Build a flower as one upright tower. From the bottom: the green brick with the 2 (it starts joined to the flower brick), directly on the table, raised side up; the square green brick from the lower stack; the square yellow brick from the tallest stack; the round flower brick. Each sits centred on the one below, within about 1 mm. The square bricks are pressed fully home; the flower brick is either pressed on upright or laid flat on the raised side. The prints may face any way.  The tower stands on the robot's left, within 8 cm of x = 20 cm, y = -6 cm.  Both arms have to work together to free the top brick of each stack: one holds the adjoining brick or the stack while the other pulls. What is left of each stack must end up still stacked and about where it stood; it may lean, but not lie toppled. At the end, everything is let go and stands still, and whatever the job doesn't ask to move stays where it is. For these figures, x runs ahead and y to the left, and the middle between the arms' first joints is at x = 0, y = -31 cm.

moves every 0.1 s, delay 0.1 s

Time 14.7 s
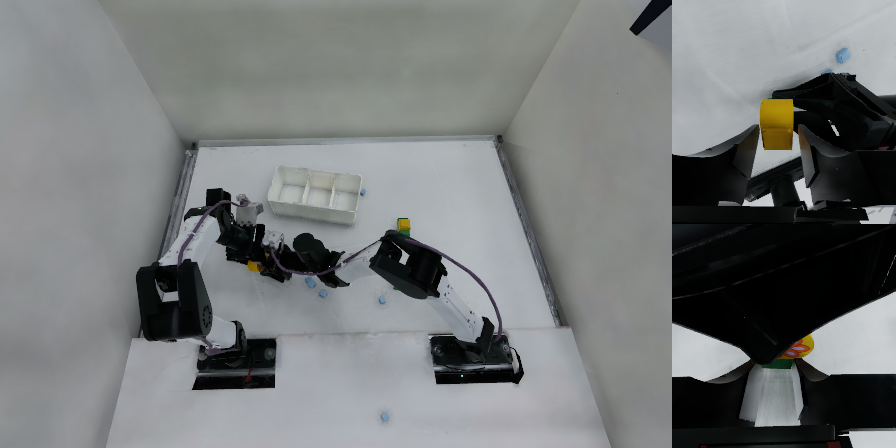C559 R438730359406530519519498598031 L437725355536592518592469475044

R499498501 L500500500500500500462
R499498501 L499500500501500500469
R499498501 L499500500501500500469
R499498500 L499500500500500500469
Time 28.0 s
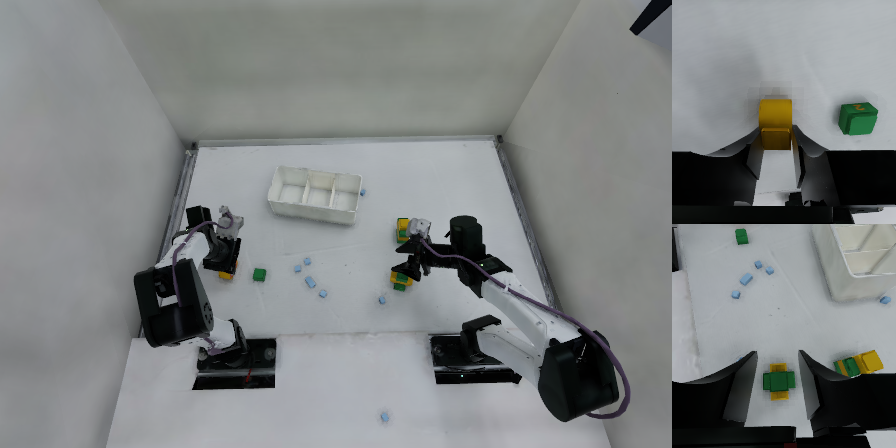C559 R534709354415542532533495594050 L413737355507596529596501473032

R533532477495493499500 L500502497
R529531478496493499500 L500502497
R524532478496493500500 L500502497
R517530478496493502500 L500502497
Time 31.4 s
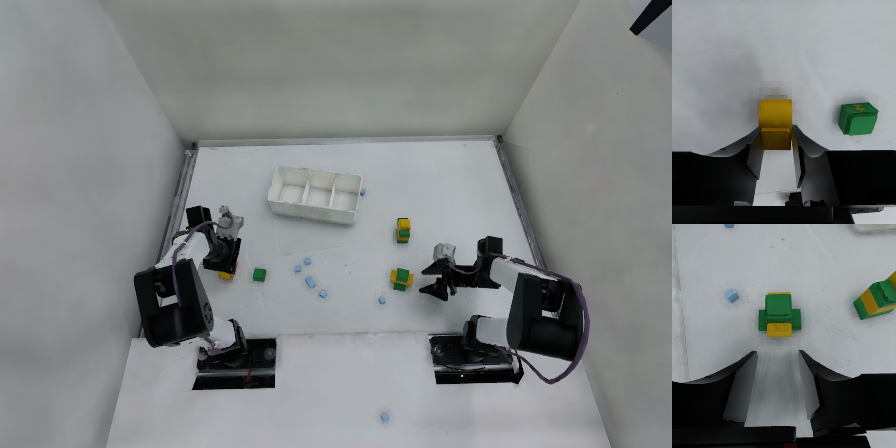C559 R552730347415545526529498596050 L413737355507596529596501473032

R495509504 L500500497498500500516
R494509505 L501499499
R494509506 L502488499
R495508507 L502477500
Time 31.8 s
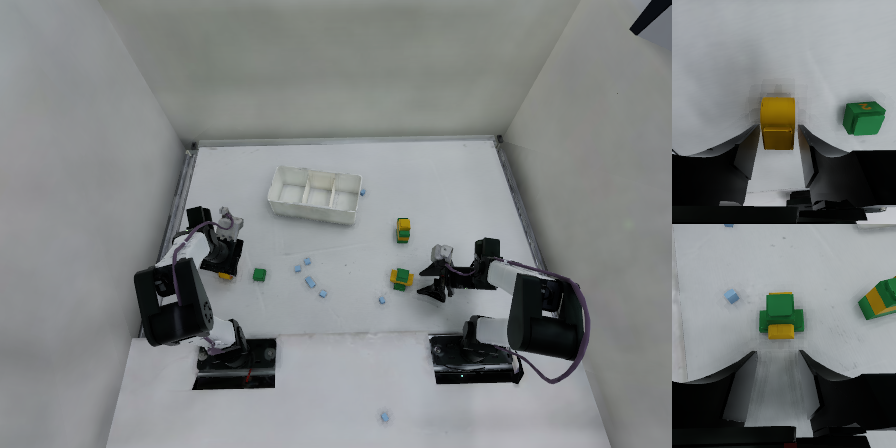C559 R550732347415545526529499596050 L412738354505596527596502473048

R495508506 L507463500500498498500
R495507507 L510449504501497498500
R497506506 L510454506502497499500
R498505506 L520458502500493498500
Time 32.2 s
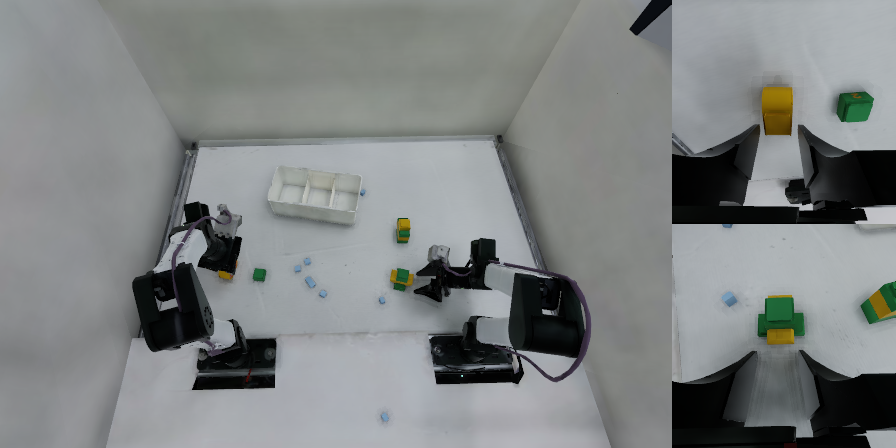C559 R549733348414544526529499596050 L412731354505596526596502473048

R499505505 L529463497496490497500
R498506504 L536460496495487496500
R499506503 L528463499497488496500
R499506503 L530465498497486496500
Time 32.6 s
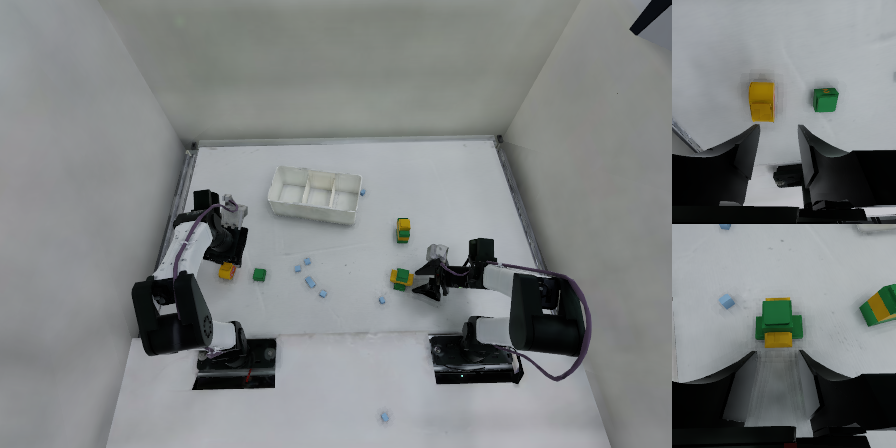C559 R548734349414544527529499596050 L420722354505597524597501477048

R499506503 L534468495496484496500
R498506503 L541465496496483497500
R498506503 L535470498497485497500
R499505504 L534473497496483497500
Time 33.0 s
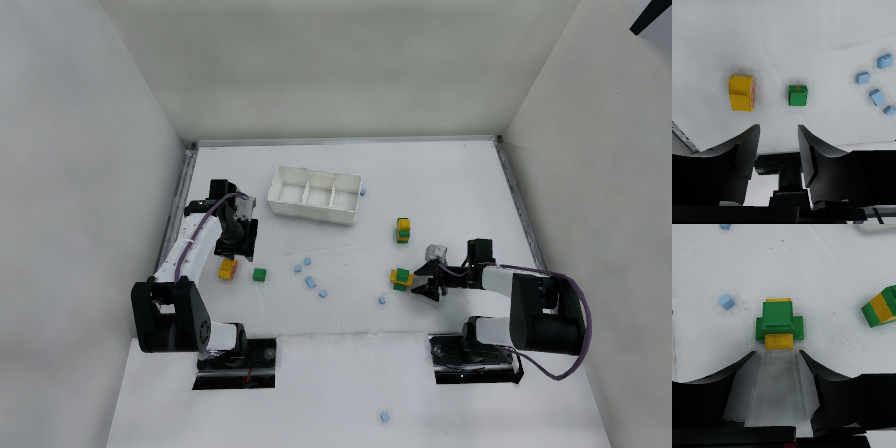C559 R547734349414544526529499596050 L430715355504598522599499485048

R499505504 L535477495494481497500
R499506503 L542476496493481497500
R499506503 L536478497496484497500
R499506503 L535479497496483496500
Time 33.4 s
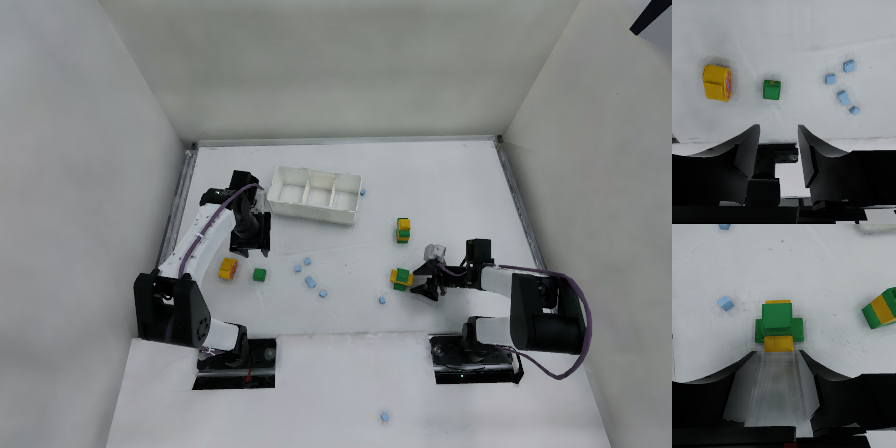C559 R547735349414544526529499596050 L443709355504598517600497497048

R498506504501500497500 L536481495495481497500
R498506504501500497500 L544479497494481497500
R498505504 L538482498496484497500
R500504504 L537483497495483497500
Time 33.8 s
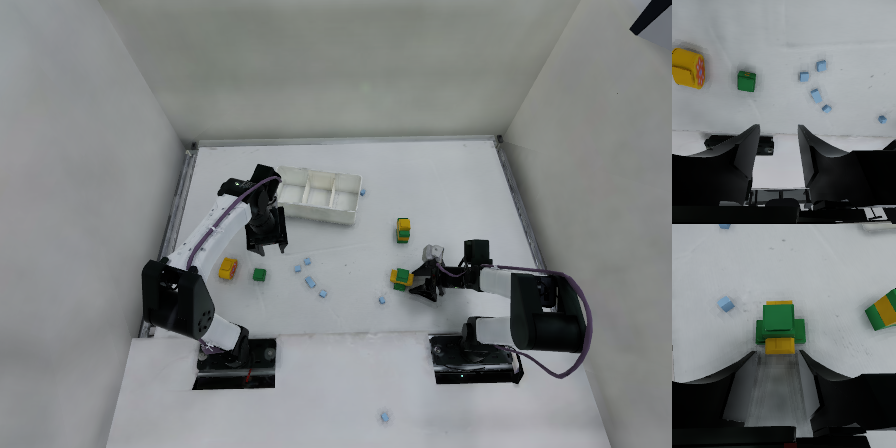C559 R546735349414544526529499596050 L453707354504599514600495508048

R501504504 L537484496495481497500
R501504503 L544483497495480497500
R501504503 L538485496496484498500
R501504503 L537487495495483498500
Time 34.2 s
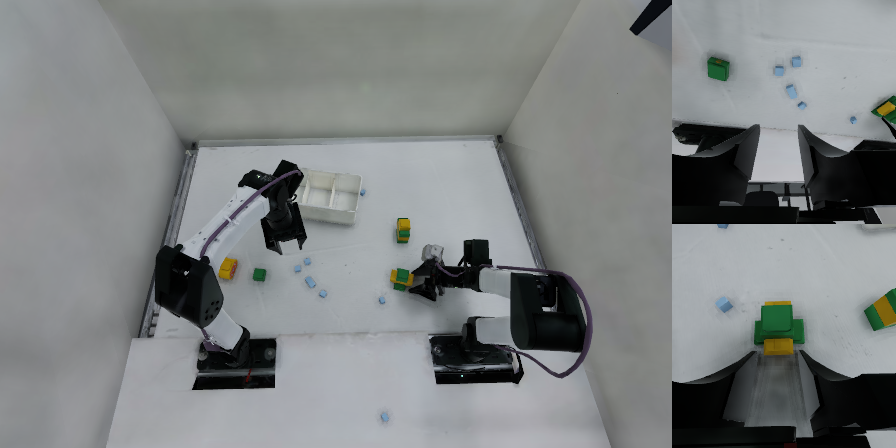C559 R546736349415545527529499596050 L467704354504599510597494522048

R500503502 L537487496495482498500
L545487497494481497500
L537488496495485497500
L538490494494484497500
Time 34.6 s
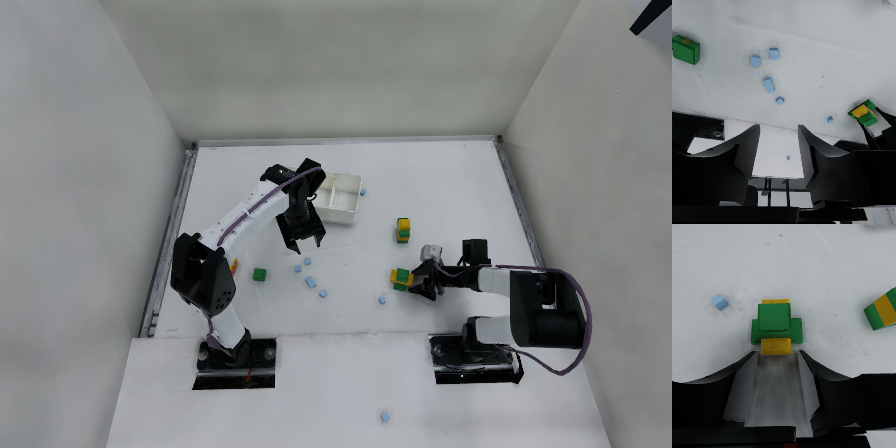C559 R546736350415546527529498596050 L477704355503600508594494532048

L538490493494483497500
L544489494494482496500
R500499499500499501460 L550492493493482496500
R500499499500500500460 L550493492492481496500
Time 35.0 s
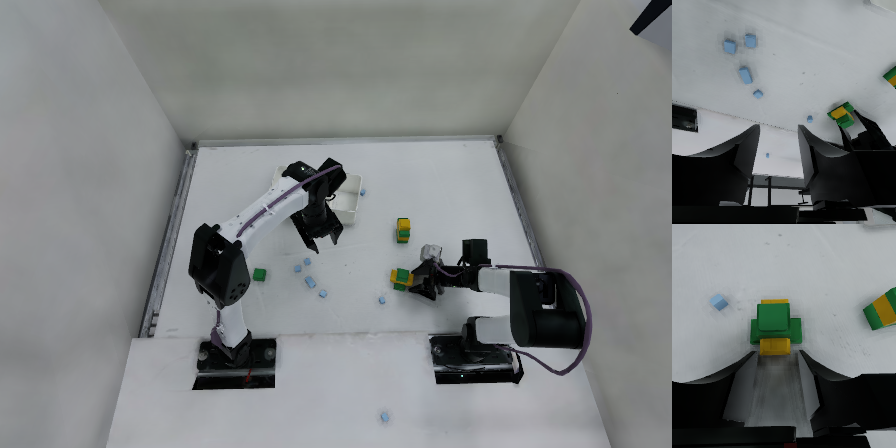C559 R546736350415546527529498596045 L489704356503600505590495544048

R500499499500499500461 L541493493492483496500
R500499499500500501471 L541495492492483496500
R500499499500499500472 L542495491492483496500
R500499499500500500472 L533493492493486497500
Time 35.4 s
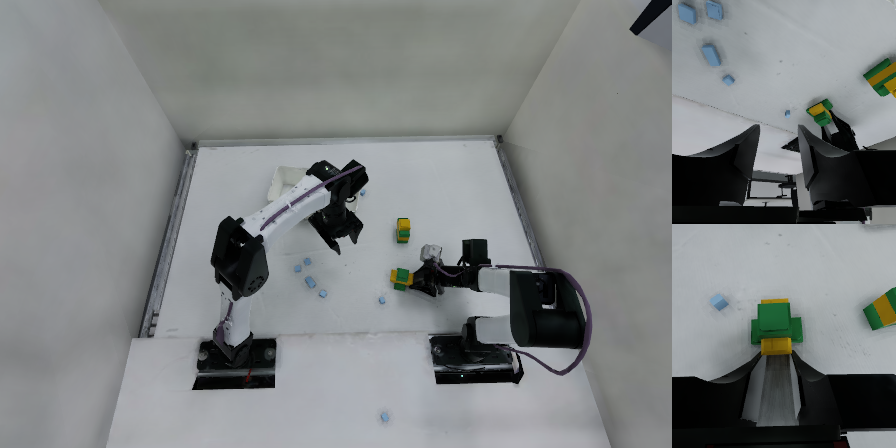C559 R546736350415546527529498596029 L504706356506600501582495557048

R500495499 L535496491493486497500
R500490500 L535497491493485497500
R500486500 L540499492493484496500
R500482502 L544501491492484496500
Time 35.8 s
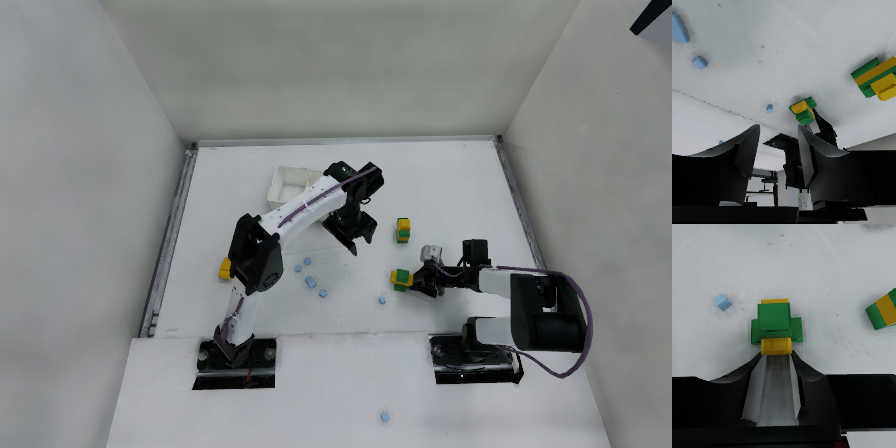C559 R546736349415546526529499596029 L513707357507600499576495564048

R499481507501502500490 L542504490492484496500
R497480509501504500490 L541504492492484496500
R496485511500507500490 L539507491492484497500
R495489512499509500490 L538506493492485496500
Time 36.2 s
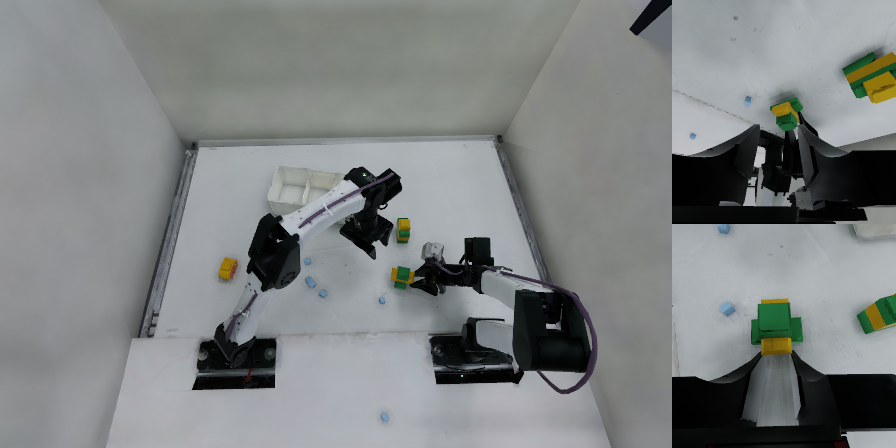C559 R545731349416546528530497595029 L525712356509599496568497573048

R497493513499508500490 L529503492493488497500
R498498512499509500490 L523502492494489497500
R498499512500508500490 L520499493495490497500
R498498512502508500490 L520498494496491496500
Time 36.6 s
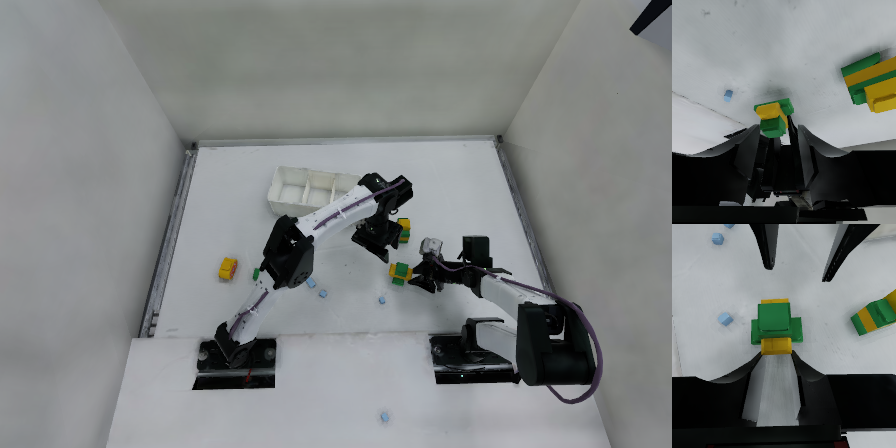C559 R544730351417547531535500594028 L533717356510599493561500579048

R498496513503507500490 L521499494496492496500
R497495516504509500490 L517497494497494496500
R496495517504510500490 L513493494497496497500
R496496517504510500490 L510489495498497497500
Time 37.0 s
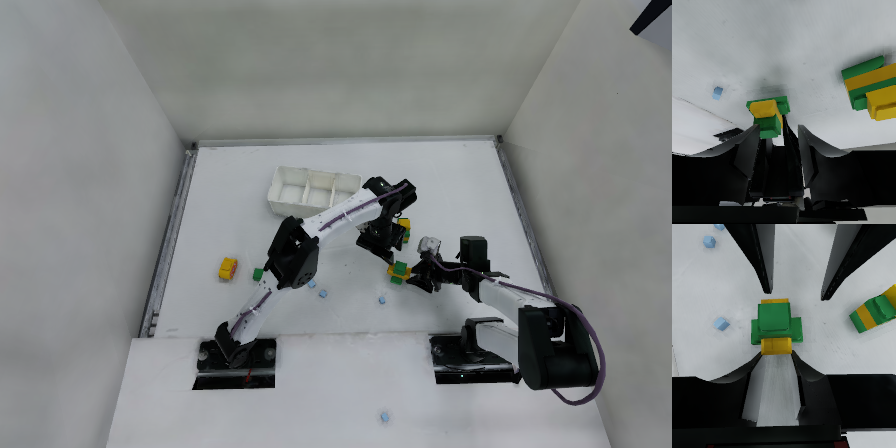C559 R543730352419547535540501592029 L536720356511599492556500583048

R497494519504511500490 L508488495498498497500
R497493521505512500490 L506490493497498497500
R497493520505512500490 L506490493497498498500
R498493517505509501490 L505491493497498498500
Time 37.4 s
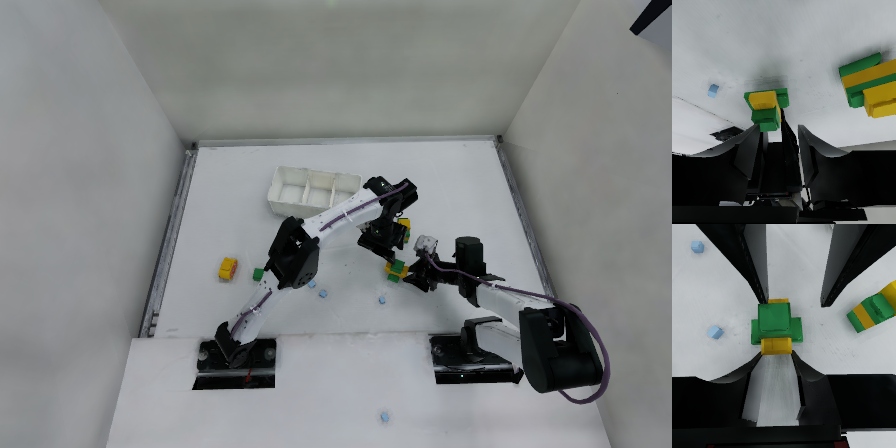C559 R542731354422549540546501589028 L538720356513599492555500583048

R500492516505507501490 L503492494
R501491514505505501490 L499498495
R501492512505504501490 L497500497
R500493510505503501490 L497500499
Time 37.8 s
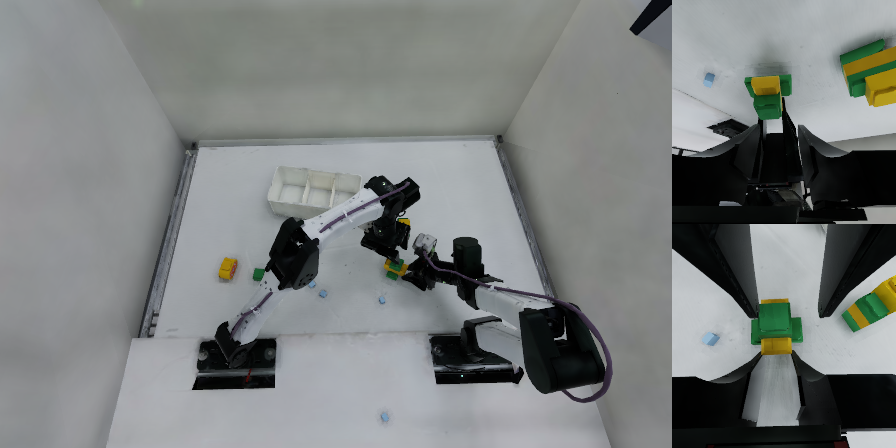C559 R542731355424549543550501587028 L540717355515598491554499584048

R500492510505503501490 L498500500
R500493509505503501490
R500495506503502500490
R500497504
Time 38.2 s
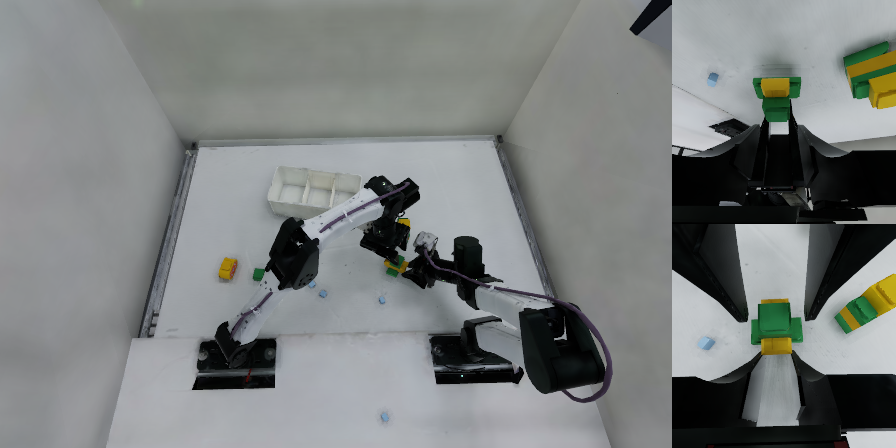C559 R542730357425547547552499585028 L539717355515598490554501584048

R500498502
hold
hold
hold
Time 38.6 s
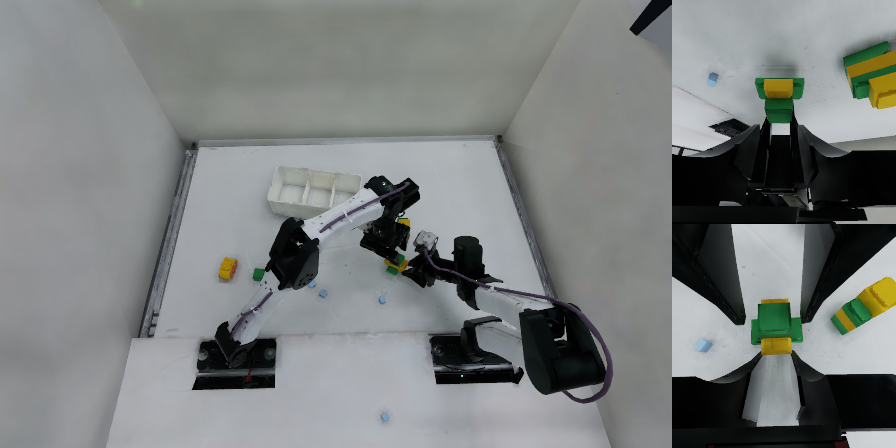C559 R542729358426547548553498585028 L539717355515598490554501584048

L504504500
L507509498501499500500
L507513498
L506517497
L504520498
L502523499
L501518500
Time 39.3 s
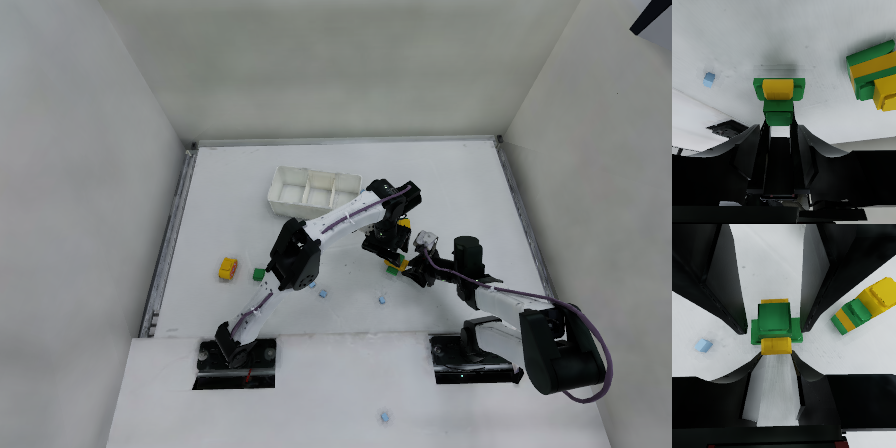C559 R542729358426547548553498585028 L540720354515598490553501585048

L502514500
L501511500
L500510500
L500510499
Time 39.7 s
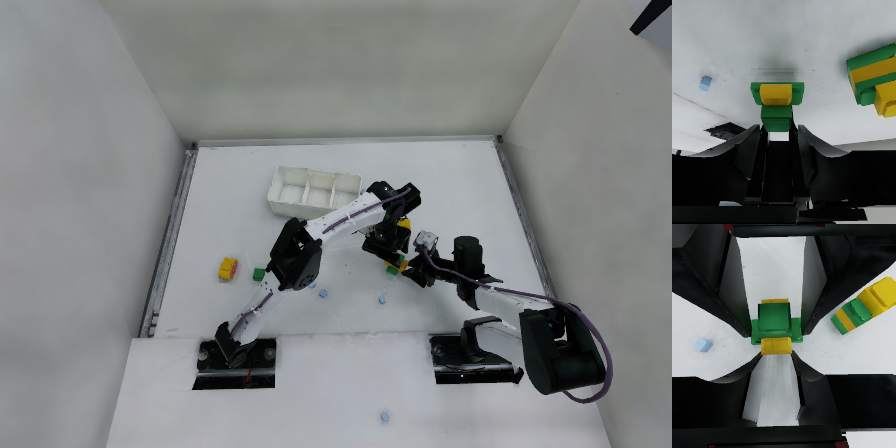C559 R542729358426547548553498585028 L541721354515598491553500585048

L499510499
L499509499500499501460
L500506499500500501460
L500503500501500500463
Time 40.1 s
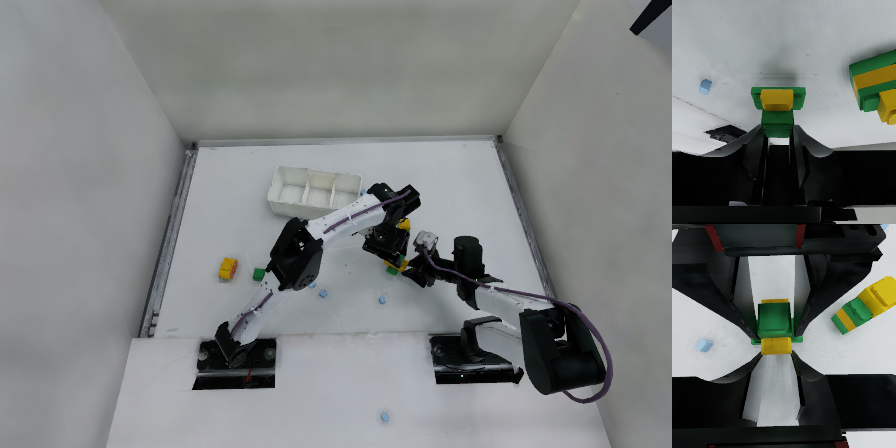C559 R542730358426547547553499585028 L541723354515598490553501585031

R499498501 L500500500501500500469
R499498501 L500500500501500500469
R499497502 L500499500501500500469
R498497502
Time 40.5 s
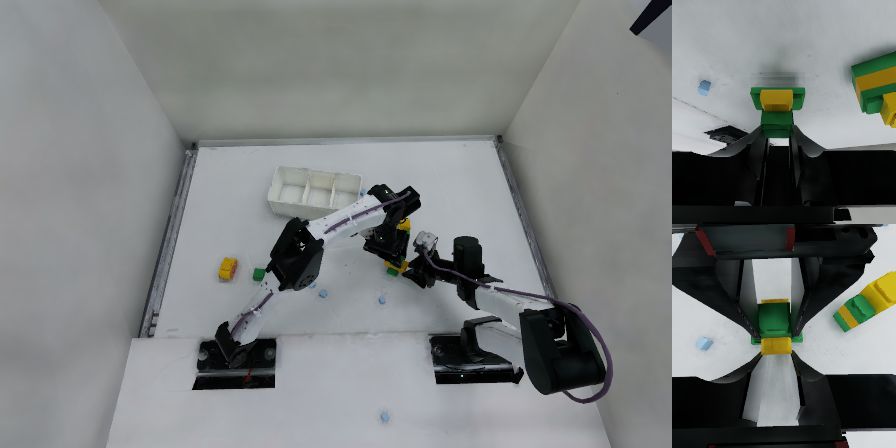C559 R542730357426548547553499585028 L541724354515598490553501585031

R498496502
R498496502 L500494501
R499496502 L500489501
R499496502 L500485500
R499496502 L500481500
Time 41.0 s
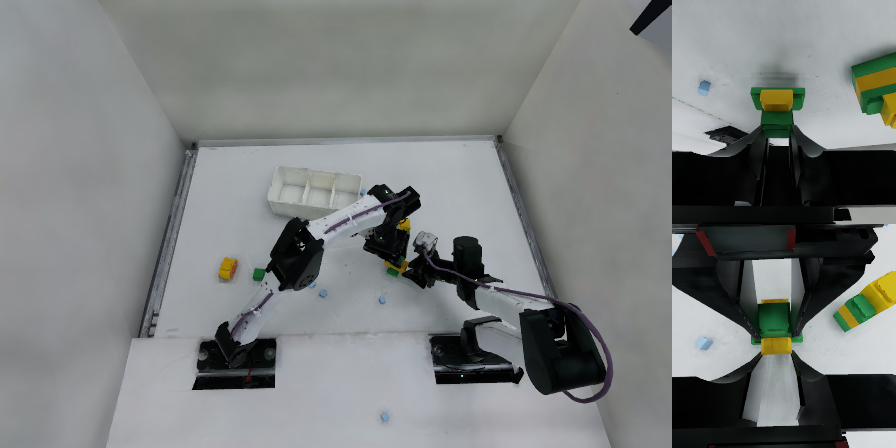C559 R542730358426548547553498585028 L541724354515598490553501585031

R499498501 L500478500
L501477499
R500503498 L501478498
R502507496496500499490 L502479496
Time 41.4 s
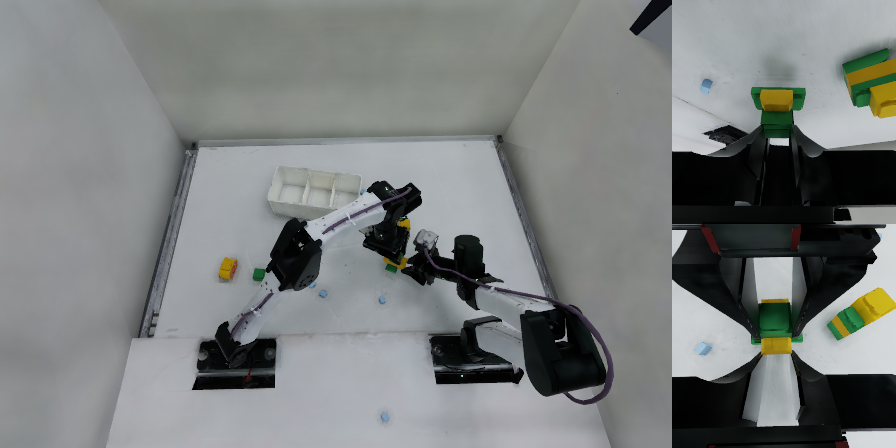C559 R541727359424544549552495585028 L540721355513599493552499585031

R503510494495501498490 L504482495497501498490
R504511494495501498490 L504484495497501497490
R504512494495502498490 L505485495497501497490
R504512494495502498490 L505485495497501496490
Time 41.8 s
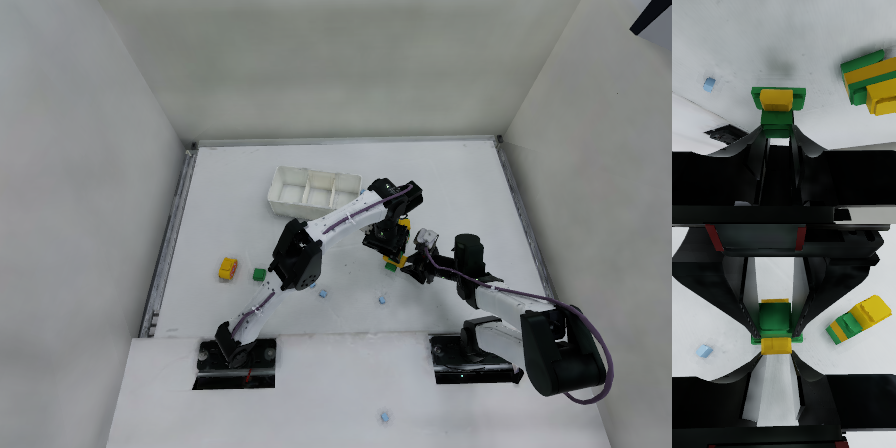C559 R541726359423543548551495586028 L540719355511599493552500585031

R504512494495502498490 L505485495498501496490
R504511494495501498490 L506485495498501495490
R503511494495501498490 L506485496498501495490
R503510494495501498490 L506485496498501495490
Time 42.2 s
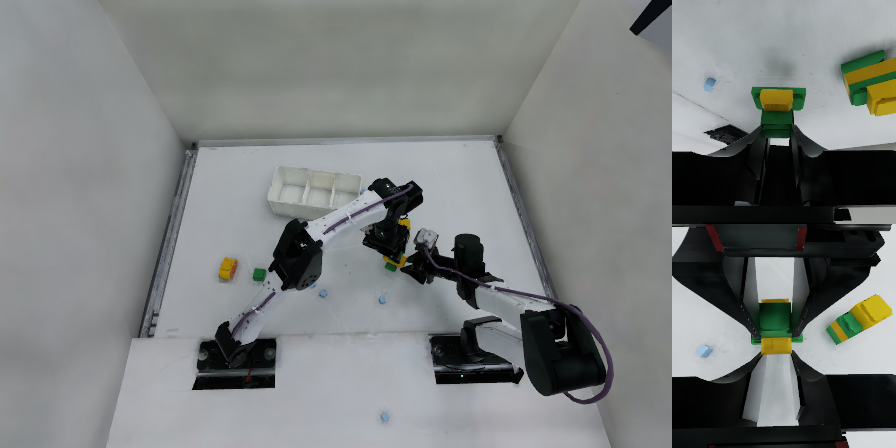C559 R541726359423543548551495586028 L540719355510599493552501585031

R503509494496501498490 L506486496498501495490
R501503498 L502494497
R498489507506499502490 L495503499
R496484511509499503490 L493505502501500503490
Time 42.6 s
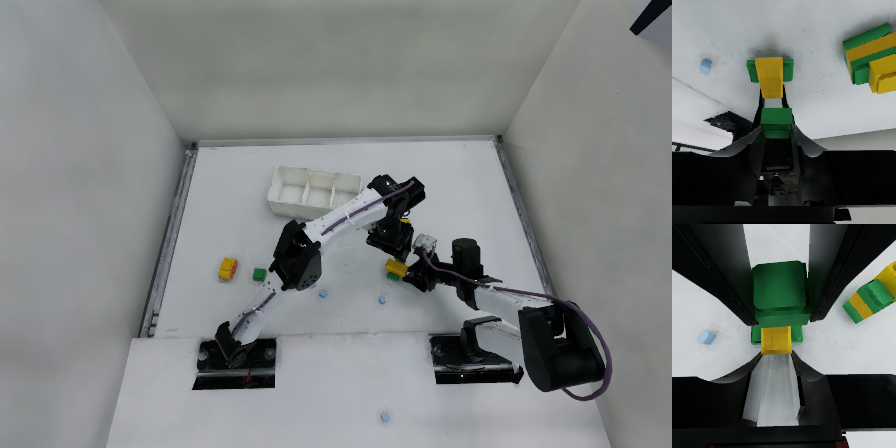C559 R543733355427552544553503584028 L543714354517598490553499585031

R496484511509499503490 L493505502501500503490
R496485510508498503490 L493505502501500503490
R497489507506499502490 L494503503502500503490
R497493504503499502490 L496501503
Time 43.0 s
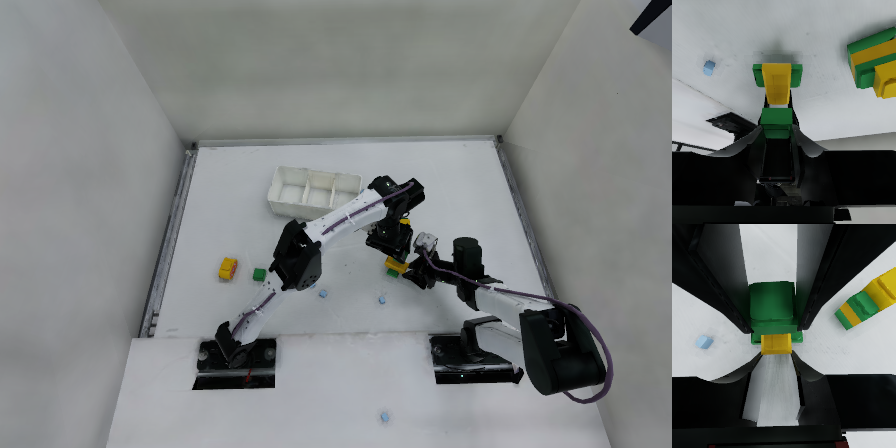C559 R542731357426548547553499585028 L542716353516598489553501585031

R497496502 L498499503
R499497501 L499499503
L499499502
hold
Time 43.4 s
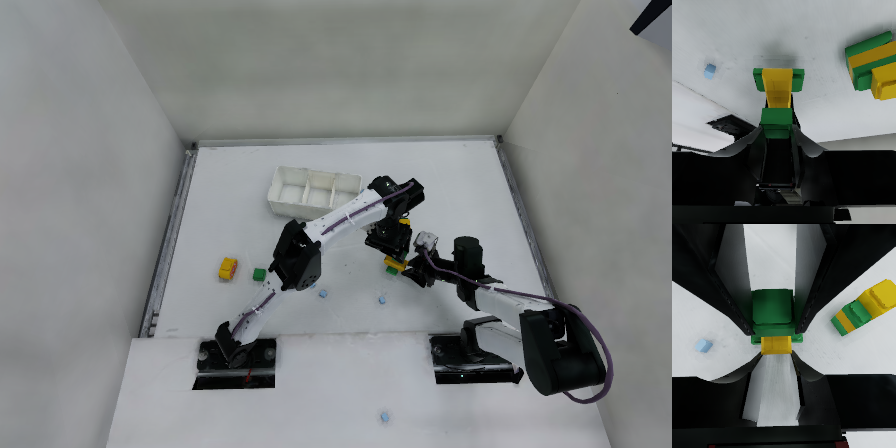C559 R542729358425546548553497585028 L541716354515598490553500585031

hold
hold
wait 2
L491499499499503500490
L481497499499507500490
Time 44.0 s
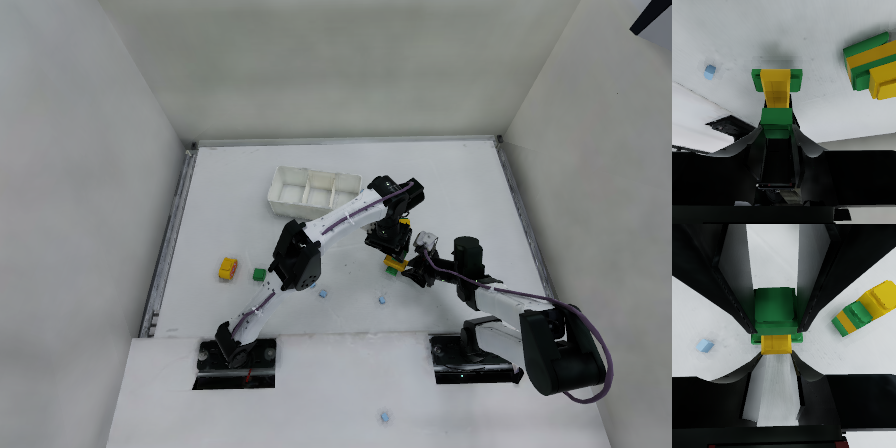C559 R542729358425546548552497585028 L541716354514599491553500585031

R501502498499498499490 L468496499499512500490
R502504496499496499490 L461494502500515498490
R503504495499495500490 L464495506501514497490
R504506493499494499490 L463498507501515496490
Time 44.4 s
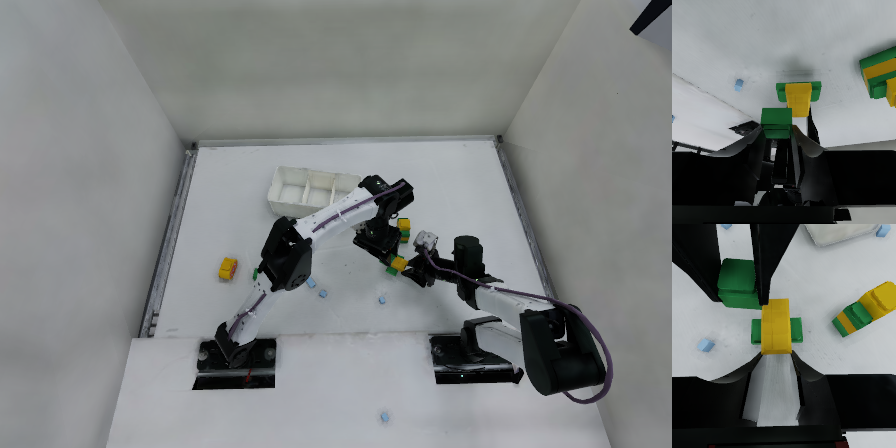C559 R542729358424546547551498586028 L530715351510599487561504579031

R503507492499493499490 L465502505501516496490
R502507491500492499490 L461506503501518496490
R501506492500494500490 L471504504501514496490
R501506491500494500490 L471504505501515496490
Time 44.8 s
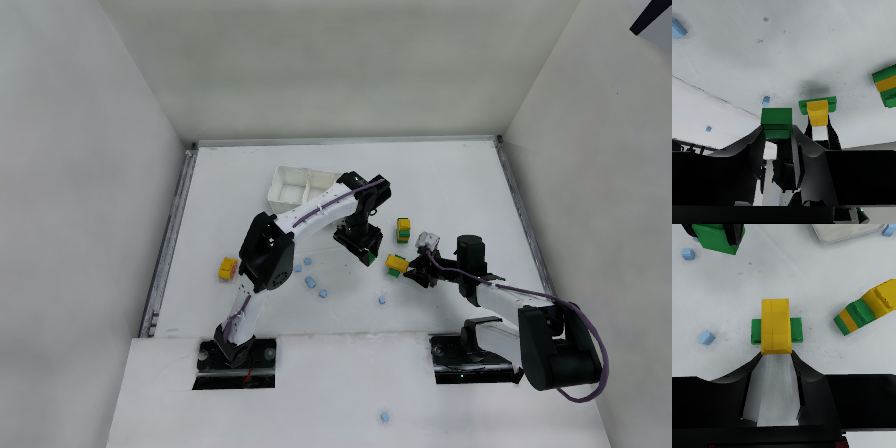C559 R543730357422546543548498588028 L516714351508599486572504570031

R501506491500494500490 L470504505501515496490
R502507490499493500490 L462508503500517497490
R502507491499494499490 L468507504500514497490
R502506492499494500490 L468506505501514497490
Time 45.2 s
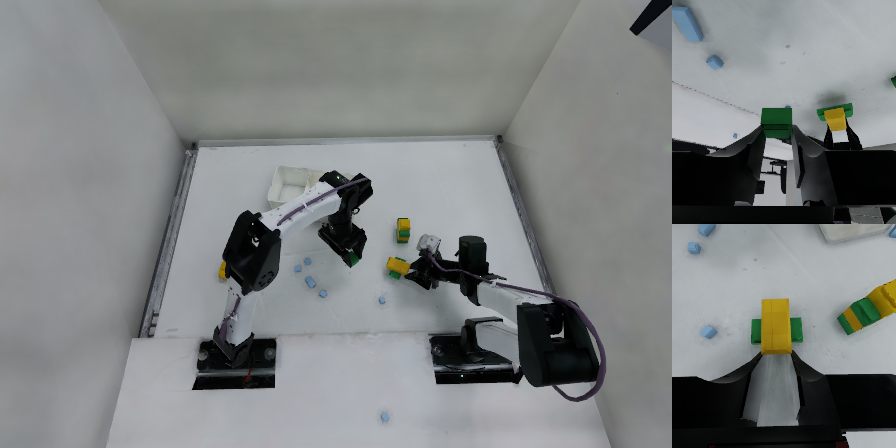C559 R544730355421546540544497590028 L503715350507598484581504558031

R501505491499494500490 L467507504501516497490
R502506491499494500490 L460510502500517497490
R501506491498494500490 L467508504500514498490
R500506491498494500490 L466509505501514498490
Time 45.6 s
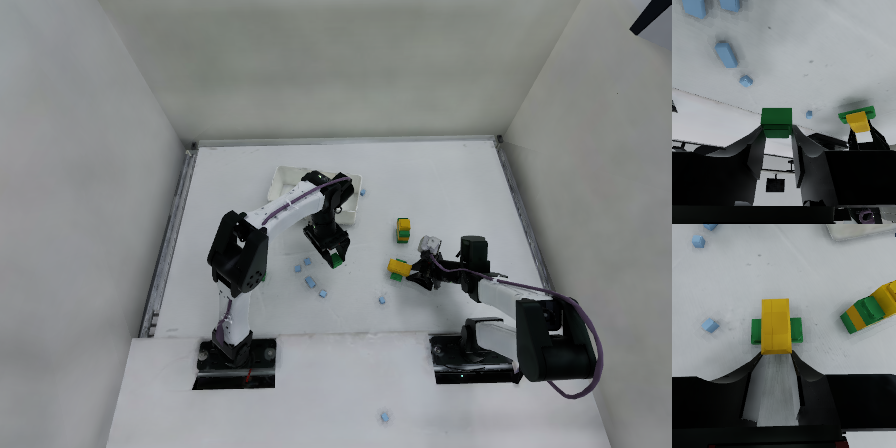C559 R544731354419546538541497591028 L493716350507598482588503548031

R500505491498494500490 L465510505501516498490
R501505490499494500490 L458513502501517498490
R501505491499495501490 L464510505501514499490
R501506490498495501490 L464511505502515499490
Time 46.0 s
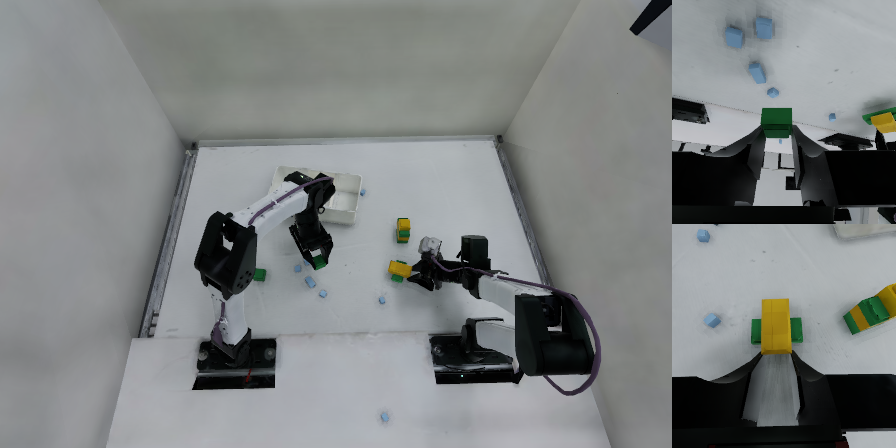C559 R545731354418546535537496593028 L481717349506598480593501537031

R500506490498495501490 L464511506502516499490
R500505490498495501490 L457514503501518499490
R499504491498495501490 L463512505501514499490
R500505491498495501490 L463513505501515499490
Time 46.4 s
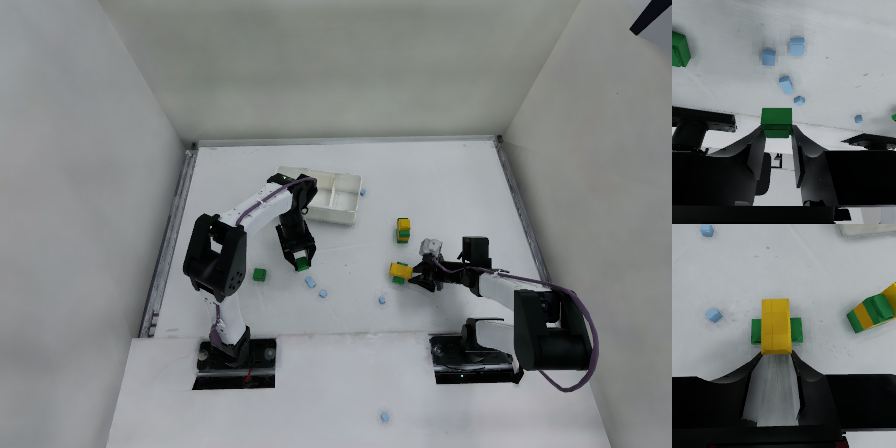C559 R545732353418546533535496594028 L469719349505598480597500524031

R500505490498495501490 L462514505501516499490
R500506489498495501490 L457516504501518499490
R499505489498495501490 L464514504501515500490
R499506490498496502490 L463514505501516500490
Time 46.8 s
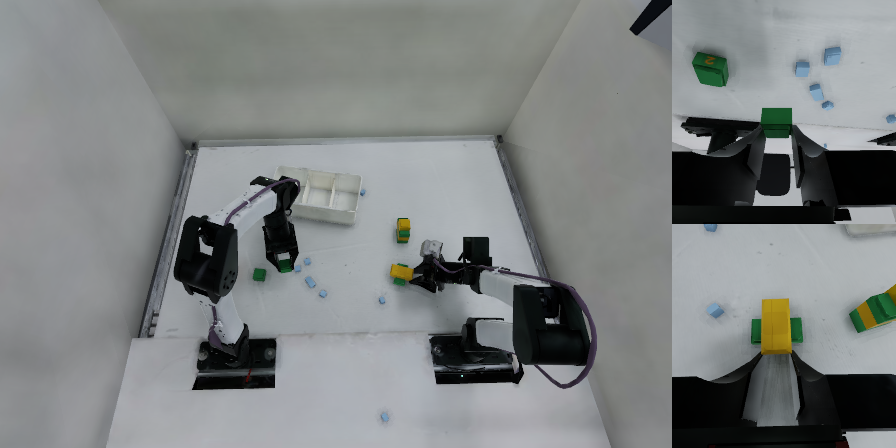C559 R546733352417547530532496595028 L457722349503598479599499512031

R499507491498496502490 L462515505501517499490
R499508491497497502490 L456518504501518499490
R498507492497497502490 L466515504501514500490
R498507493498497502490 L468515505501514500490
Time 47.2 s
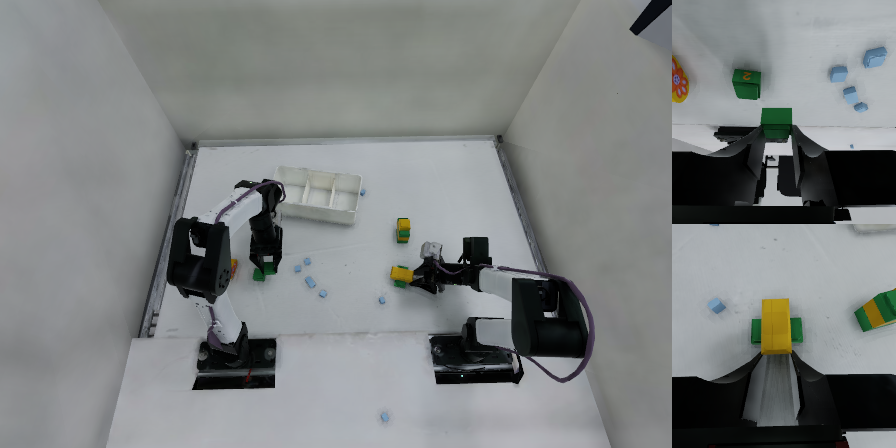C559 R546735351416547528530496595028 L445725348501598478600498498031

R498507494499498502490 L470516506502515499490
R498506494 L476514505501512499490
R498503495 L483511504501507499490
R498503494499498502522 L494506506501505500490
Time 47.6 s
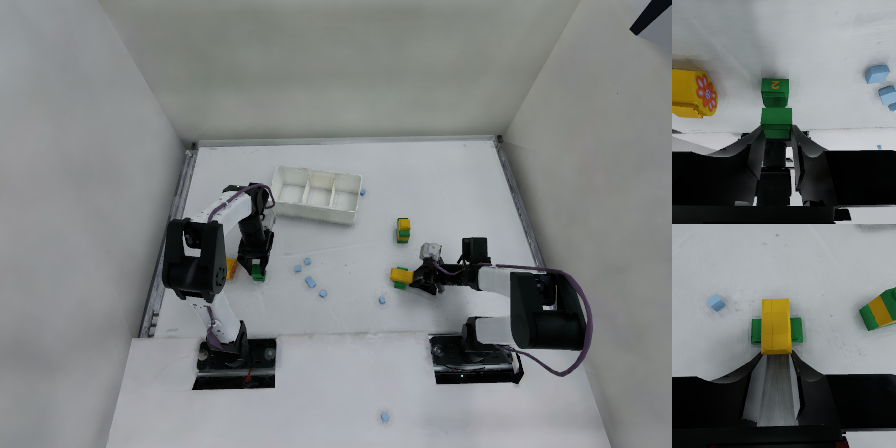C559 R546736351416547528529496595028 L436728348499598479599498486031

R498503493498498502522 L498506505
R498503492498498502521 L499505504
R498503493 L500505503
R499503493 L500505503
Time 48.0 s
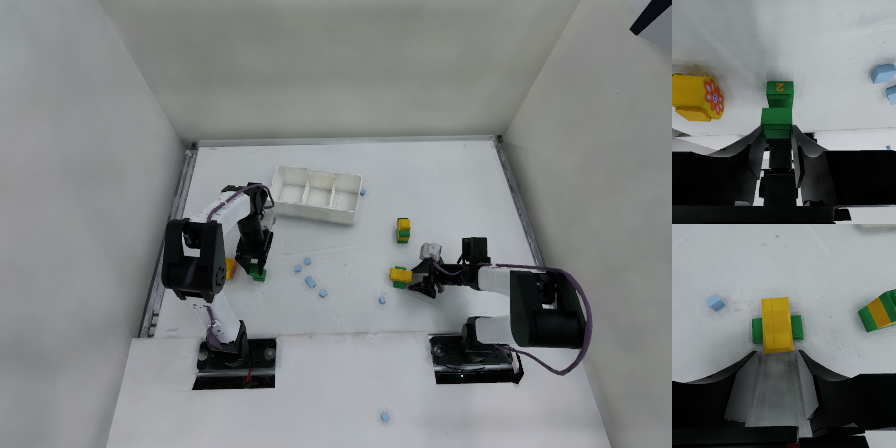C559 R546736351416546527529496596049 L435728349499598480599498483031

R499503493 L500505502
R499503494 L500504500
R499502495 L500504500
R499503495 L500503499
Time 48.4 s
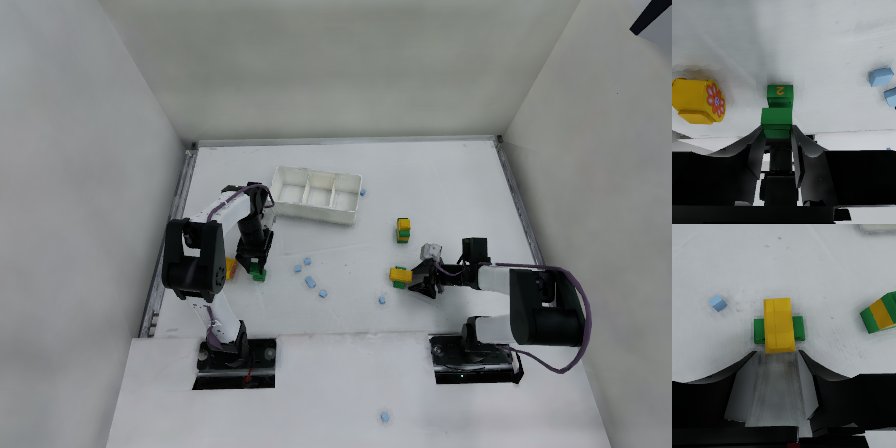C559 R546736351415545526528496596049 L435728350499598481598498483031

R502500495 L500502499
R505498496
R508495497
R510492498
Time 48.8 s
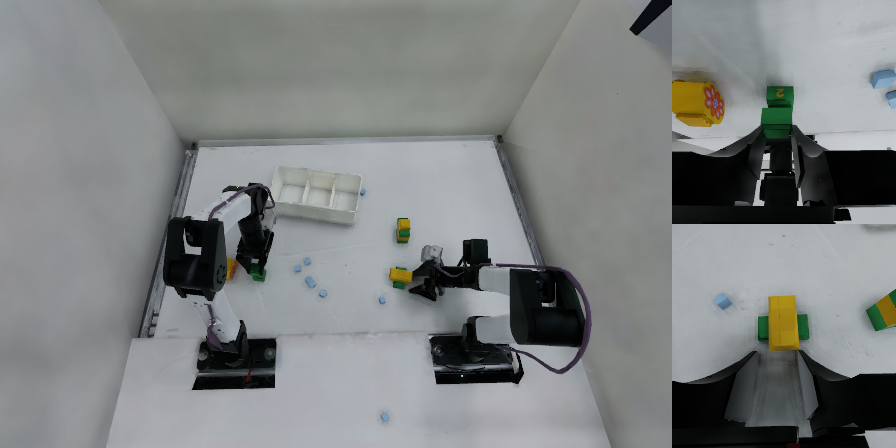C559 R546736349414545525528499596049 L435729350499598480598498483031

R510490500
R510489500
R509488501
R509488500
